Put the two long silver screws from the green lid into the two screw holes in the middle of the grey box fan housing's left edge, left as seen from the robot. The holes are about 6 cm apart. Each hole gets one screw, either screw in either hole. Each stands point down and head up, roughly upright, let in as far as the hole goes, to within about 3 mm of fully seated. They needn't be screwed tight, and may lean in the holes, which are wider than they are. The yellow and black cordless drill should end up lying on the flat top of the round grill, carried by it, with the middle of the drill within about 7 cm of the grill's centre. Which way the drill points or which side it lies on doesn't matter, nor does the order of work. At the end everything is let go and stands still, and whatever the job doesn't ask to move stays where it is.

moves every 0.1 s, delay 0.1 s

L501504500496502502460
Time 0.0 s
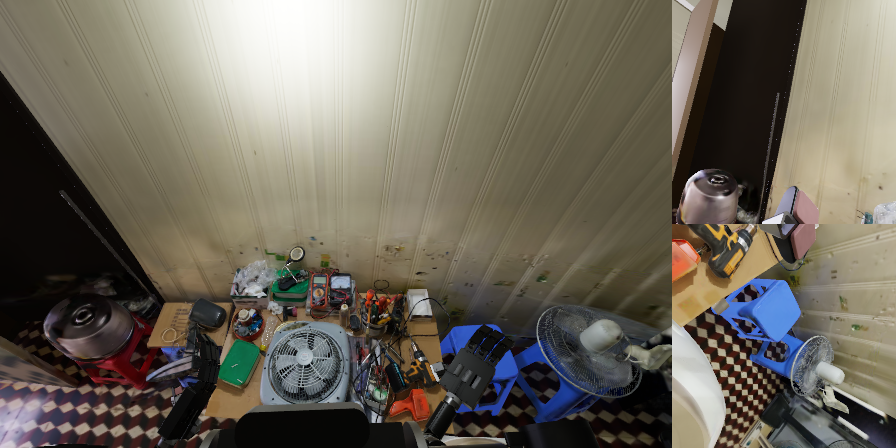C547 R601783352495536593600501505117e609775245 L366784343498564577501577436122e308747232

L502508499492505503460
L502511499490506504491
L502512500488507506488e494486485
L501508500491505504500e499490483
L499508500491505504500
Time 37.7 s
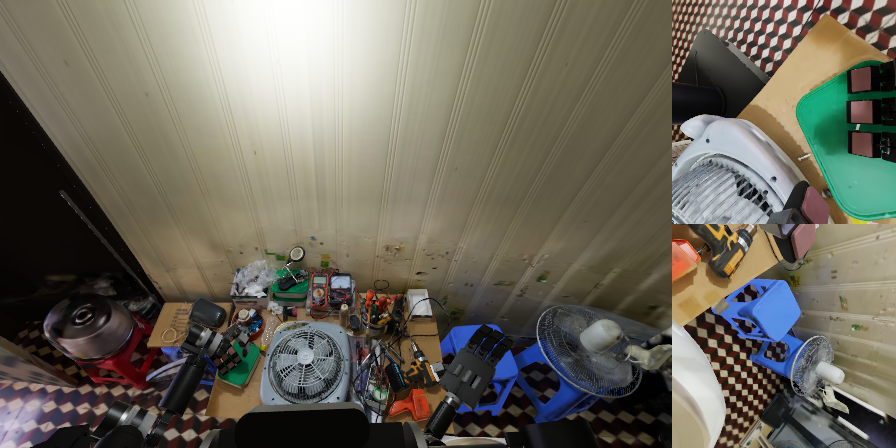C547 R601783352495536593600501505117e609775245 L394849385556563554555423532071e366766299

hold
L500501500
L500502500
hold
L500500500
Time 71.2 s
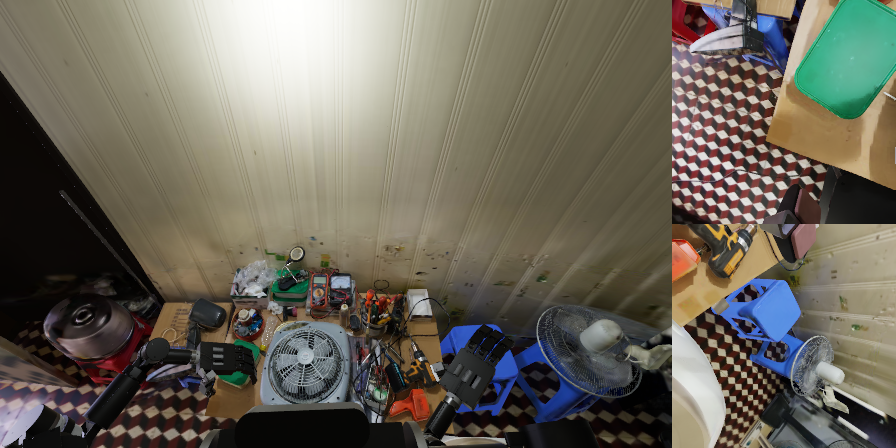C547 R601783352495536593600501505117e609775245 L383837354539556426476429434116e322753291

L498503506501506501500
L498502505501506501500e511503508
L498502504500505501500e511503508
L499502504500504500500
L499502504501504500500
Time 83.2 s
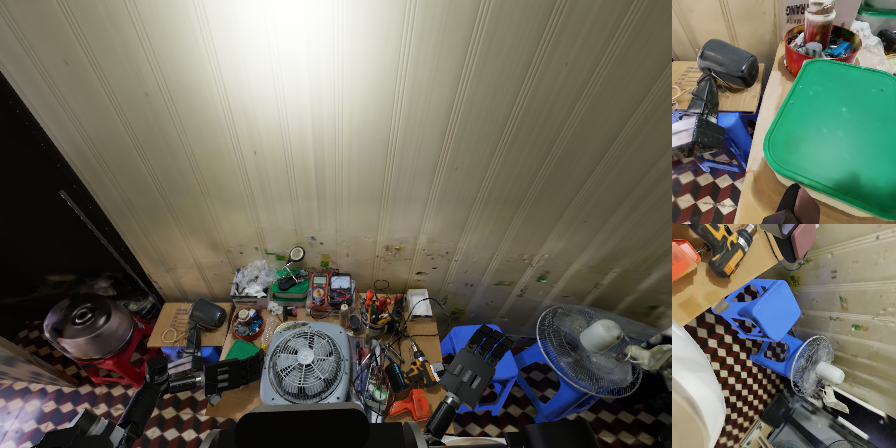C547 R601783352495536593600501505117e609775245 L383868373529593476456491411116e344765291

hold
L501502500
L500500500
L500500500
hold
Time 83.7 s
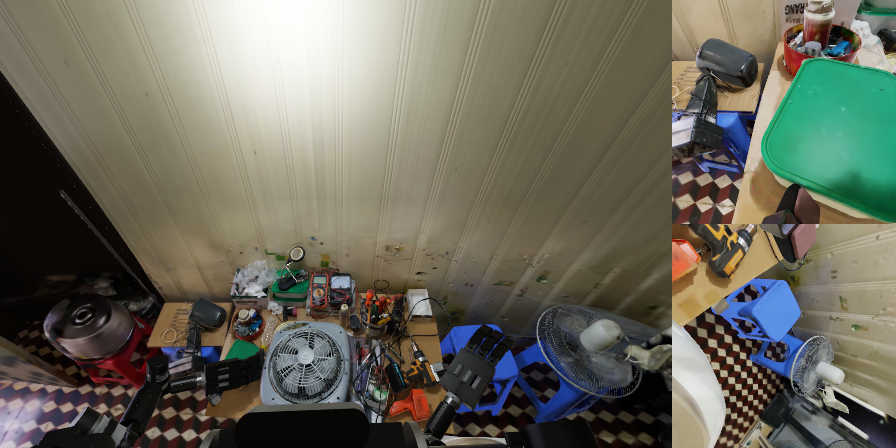C547 R601783352495536593600501505117e609775245 L383868373529593476456491411116e345765292

hold
hold
hold
L500501500
L500502500
L500502500
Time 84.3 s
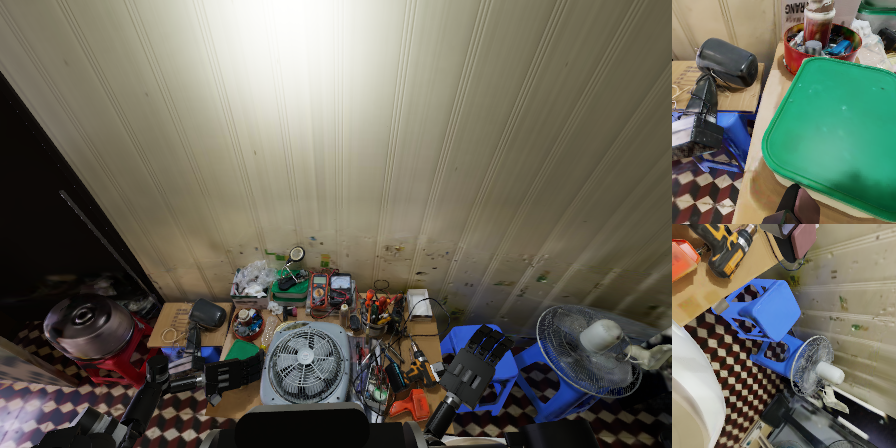C547 R601783352495536593600501505117e609775245 L383869373529593476456491411116e346765292

L501502500
L501502500
L500502500
L500500500
L500500500
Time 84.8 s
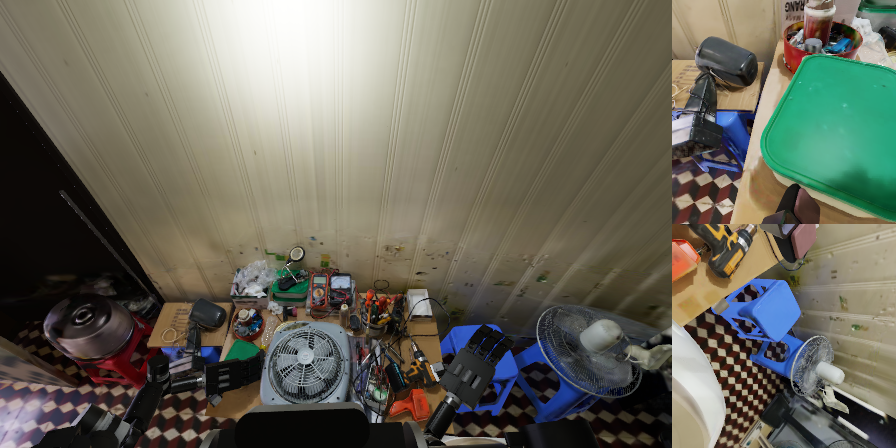C547 R601783352495536593600501505117e609775245 L383869373529593476456491411116e347765294

hold
hold
hold
hold
L500501500
L500502500
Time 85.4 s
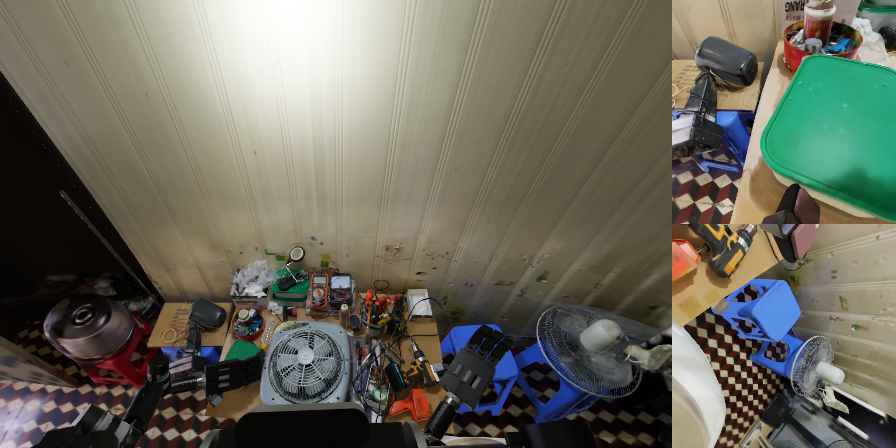C547 R601783352495536593600501505117e609775245 L383870373529593476456491411116e347765294

hold
L500502500
L500502500
hold
hold
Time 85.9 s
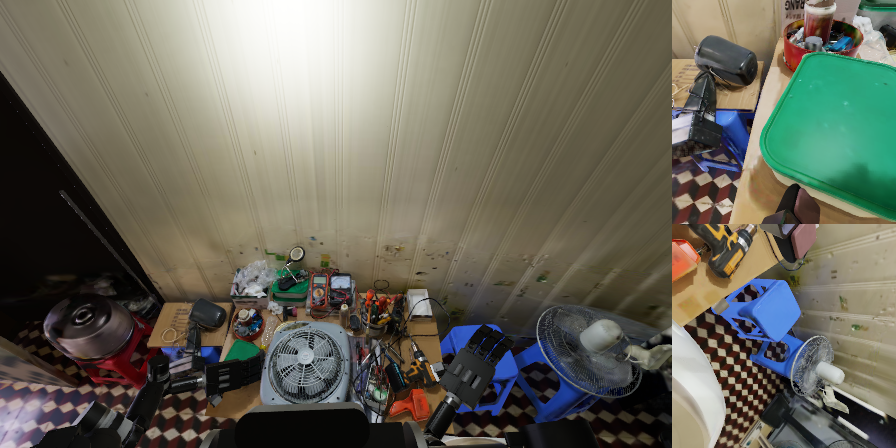C547 R601783352495536593600501505117e609775245 L383870373529593476456491411116e348765295

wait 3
L500501499
L500500497
L500500496
L500500496
L498499498500501501500
L497499498500502502500
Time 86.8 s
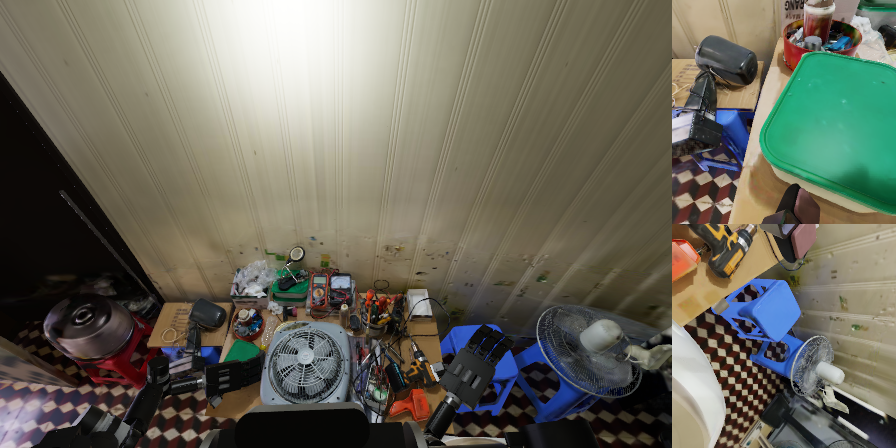C547 R601783352495536593600501505117e609775245 L383870372528593476455491411116e346765293

L496499498500502502500
L496499498500502502500
L496498498500502502500
L496498498500502502500
L496499499501502502500
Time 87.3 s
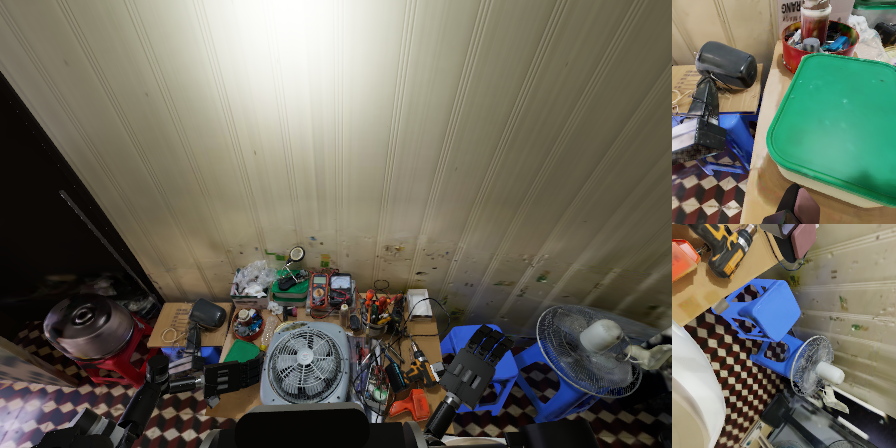C547 R601783352495536593600501505117e609775245 L381869371524594475452489413117e344765291

L497499499501503502500
L497499498500503502500
L496499498
L496499498500502502500
L496499497500503502500
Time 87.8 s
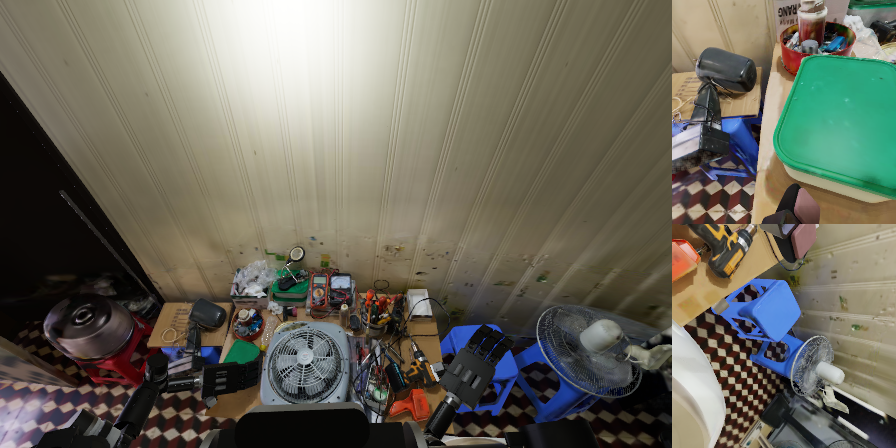C547 R601783352495536593600501505117e609775245 L380868371520595475449488415117e341765290

L496499497
L496499498500502501500
L497494498
L498488499
L498481496
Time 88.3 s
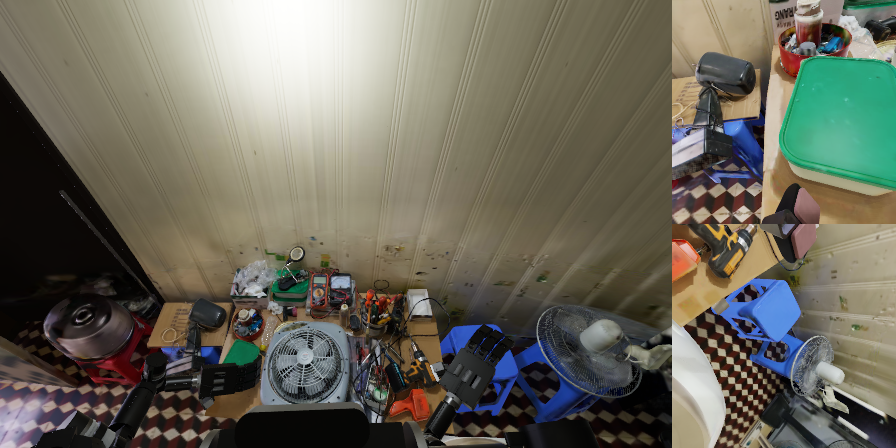C547 R601783352495536593600501505117e609775245 L378865369518595474446487417117e338764287

L499476494
L499487495
L499498498e493497497
L499500500e496498501
hold
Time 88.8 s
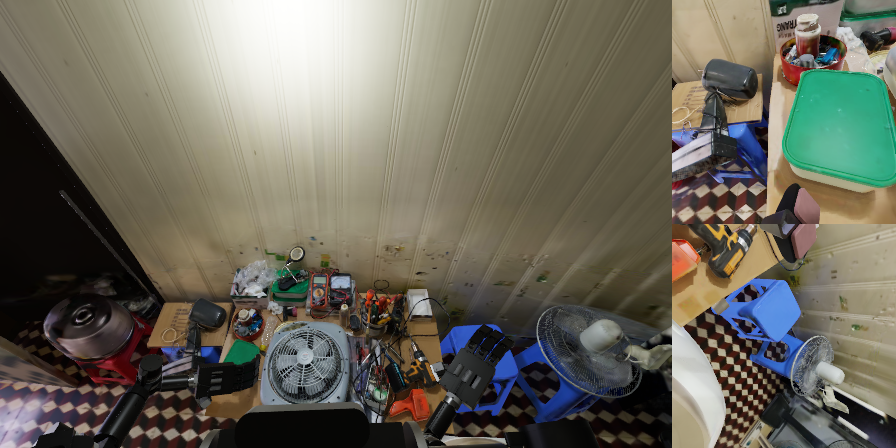C547 R601783352495536593600501505117e609775245 L378859368518595474446487417116e332763282

hold
hold
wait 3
L502506501501499499500
L504511502502499498500
L504510501
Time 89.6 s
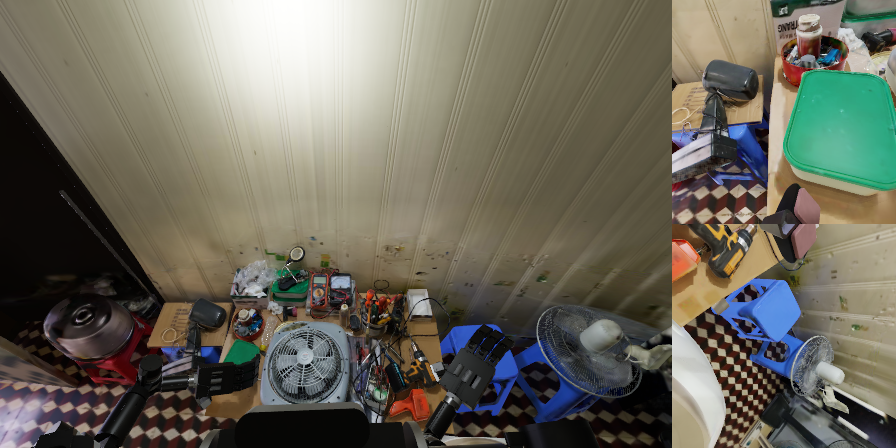C547 R601783352495536593600501505117e609775245 L379861368519595476447489416117e333764283

L504510502502499498500
L504512503503499498500
L504510502
L503508501500499499500
L502508500
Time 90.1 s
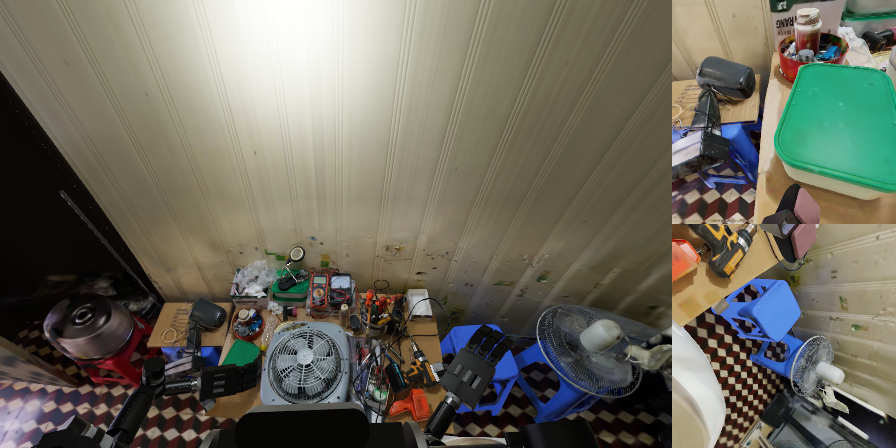C547 R601783352495536593600501505117e609775245 L380866369521595479448493415117e339765287

L502508500
L501508500
L501505500
L501501498
L500500495500501499500
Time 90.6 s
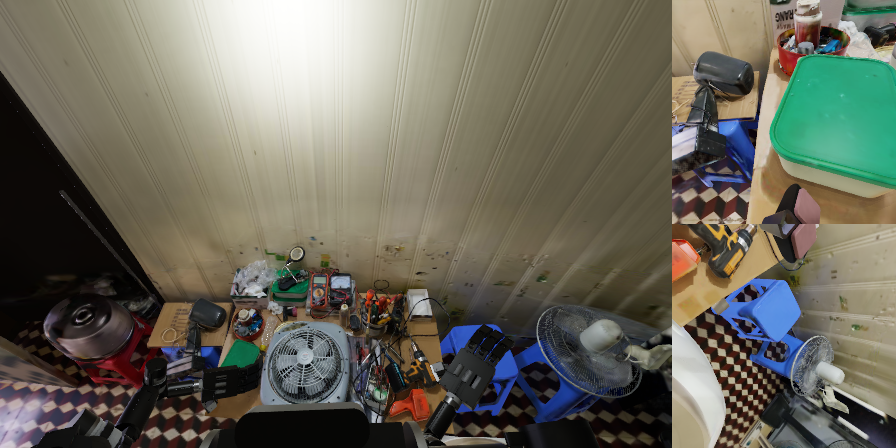C547 R601783352495536593600501505117e609775245 L381869369522595479448493415116e342765289

L498500496500502500500
L498499498500503501500
L499498498500504501500
L498499499500503501500
L497499498501504502500
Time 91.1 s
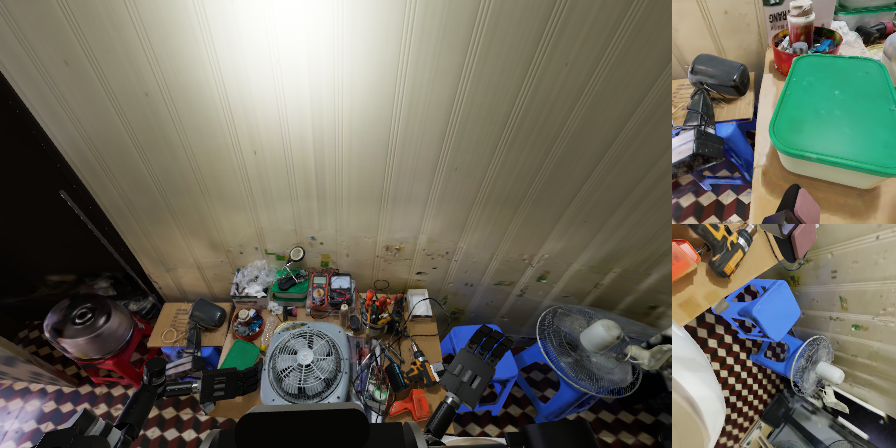C547 R601783352495536593600501505117e609775245 L380869368520595478444493418116e341765290

L497498497501506503500
L497498498500504502500
L497498498500504502500
L497497496501506503500
L497497496501504502500
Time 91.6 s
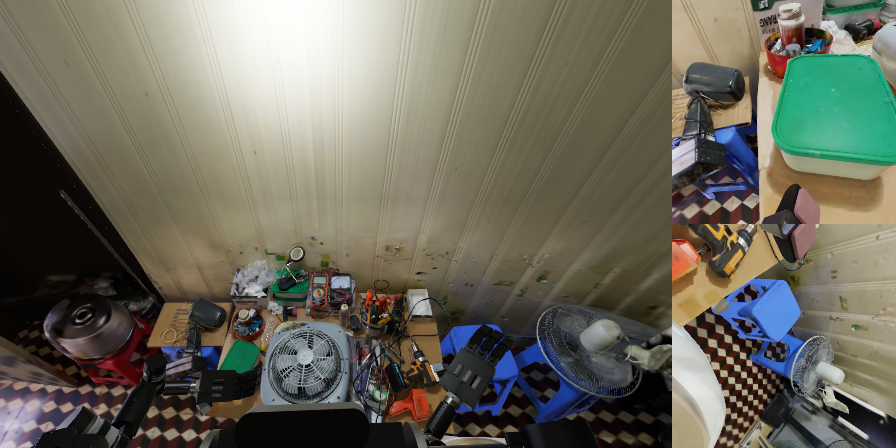C547 R601783352495536593600501505117e609775245 L379868366513597478436491424116e340764290

L498499497500502501500
L498500498
L498499498500502501500
L498499498
L498500498501501501500
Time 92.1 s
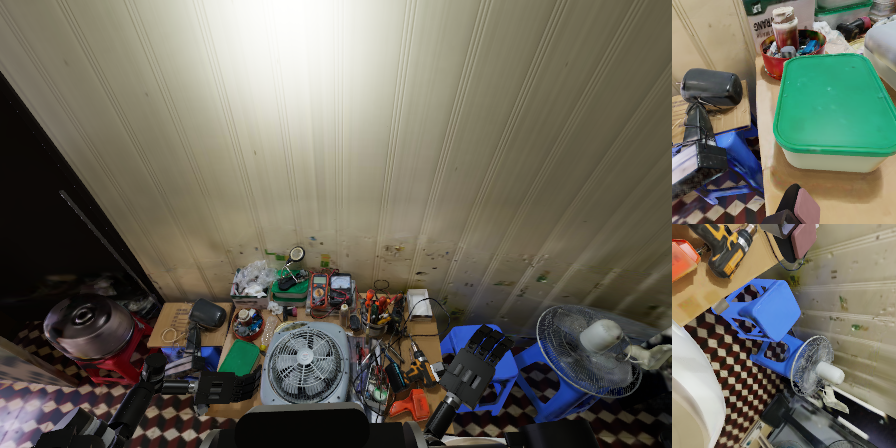C547 R601783352495536593600501505117e609775245 L378867365511597478434490426116e338763289

L498500498501502501500
L498500498
L499499499
L499499498500501501500
L498499498500502501500
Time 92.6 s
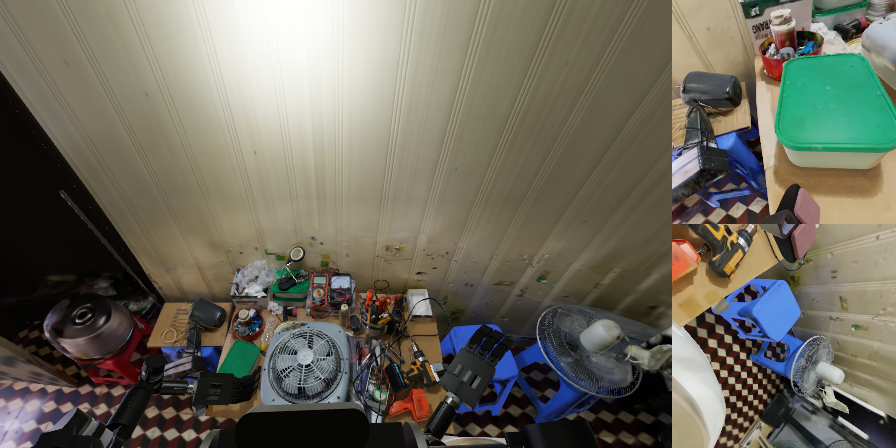C547 R601783352495536593600501505117e609775245 L377867364509597478432490427117e337763289

L498499498
L499500499500501501500
hold
hold
hold
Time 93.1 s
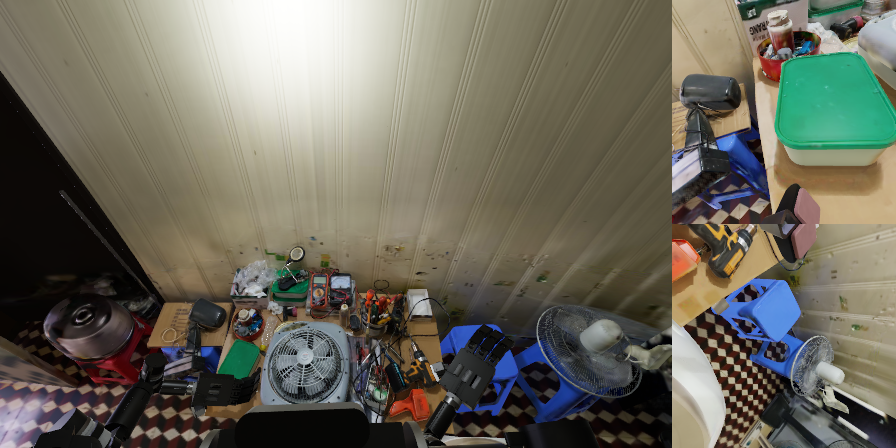C547 R601783352495536593600501505117e609775245 L377866363508597478431489428116e335763288

hold
L498497497501503502500
L497495495503506504500
L496494495504507505500
L496494496503507506500
L496495497502508506500
L496495498502508505500
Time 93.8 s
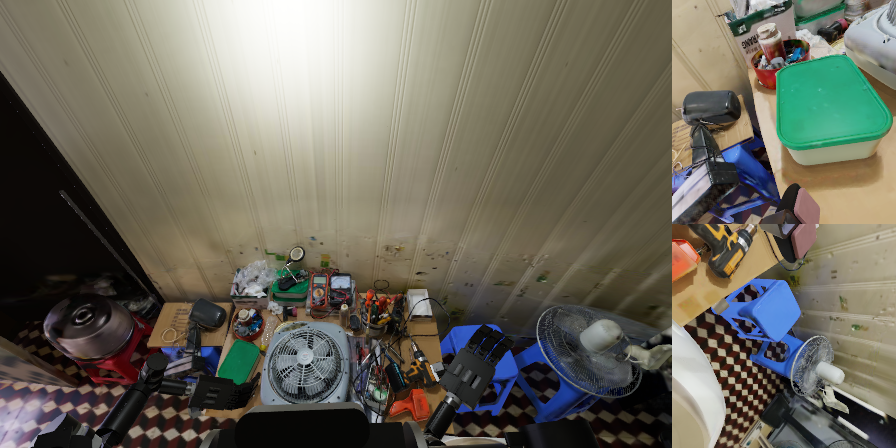C547 R601783352495536593600501505117e609775245 L375863361494598483423485439117e331761286

L497493500502508506500
L497492500502509508500
L499490502502510510500
L501489503502511512500
L501490504501511511500
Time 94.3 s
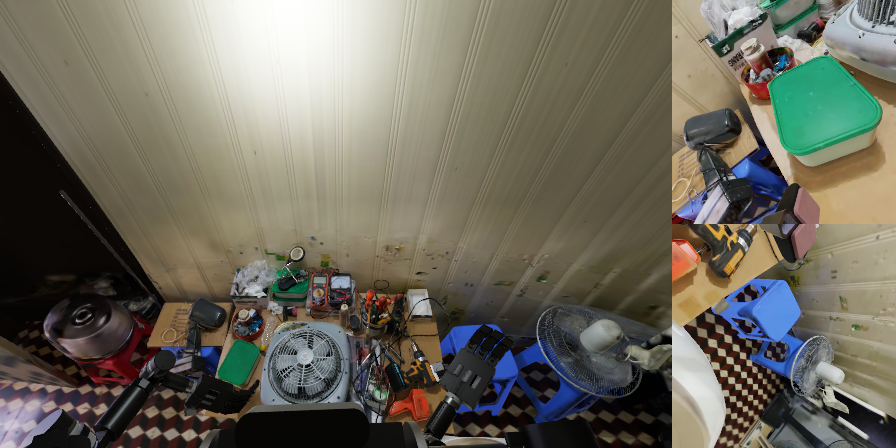C547 R601783352495536593600501505117e609775245 L374859361476596487417473451116e328760287

L500492503500510508500
L499494503500507506500e507501506
L497496502500506506500e508503503
L502491502499503504500
L506485504498500504500
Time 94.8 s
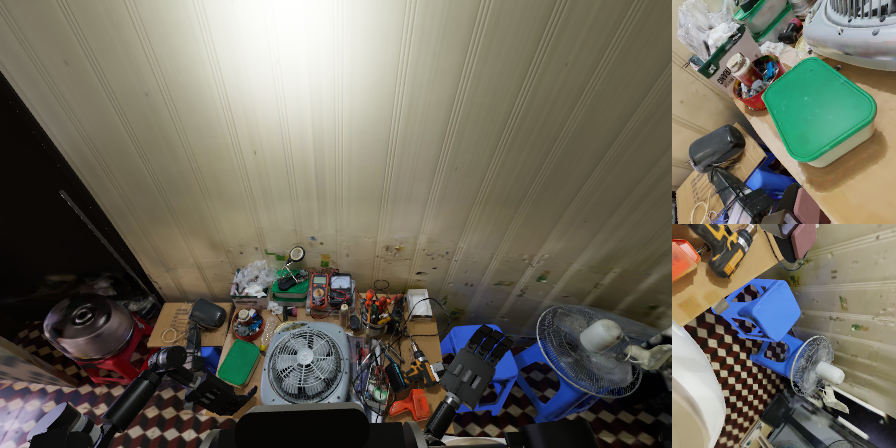C547 R601783352495536593600501505117e609775245 L374855362463592489416462462116e330759291

L508490498497501505491
L510497492496501506491
L510499491495501506500
L510499491495501506500e516507504
L506499495498501503500e513507499
